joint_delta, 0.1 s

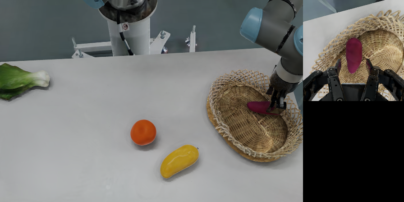R joints 167 -121 -89 -58 90 -27, 281 615 76, 0 0 -100, 97 23 0, 58. Camera 855 461 973, -43 -18 -89, -39 92 0

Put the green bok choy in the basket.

R501509512476498497516
